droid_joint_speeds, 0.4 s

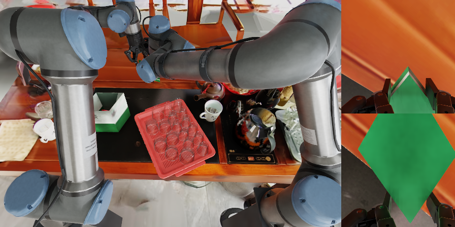R joints -40 -126 -83 -50 88 9, 581 89 69, 14 11 -98, 64 -77 1, 48. L joints -93 -128 -75 -75 83 -44, 673 174 77, -14 -11 -98, 64 -77 0, 48. Camera -113 -4 753, 57 2 -82, 3 -100 -1

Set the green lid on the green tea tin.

[0.15, 0.23, 0.00, -0.22, 0.03, -0.17, 0.45, 0.13, 0.47, -0.40, -0.06, -0.03, -0.18, 0.45]
